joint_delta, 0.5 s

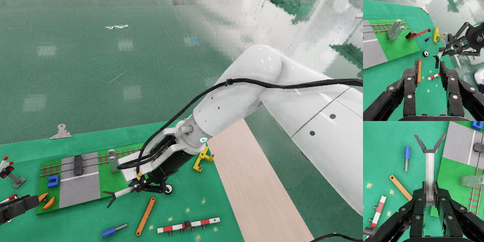R joints 97 -68 -62 49 -90 -81 2, 464 -35 186, 3 51 -86, 95 26 19, 12. L joints -50 21 38 -80 42 53 -49, 433 166 289, 46 -74 -49, -41 -66 62, 33. Camera 231 -48 742, 59 -23 -77, -24 -97 9

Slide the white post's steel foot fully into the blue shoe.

R541407515519511530299488 L500501501497502499497499
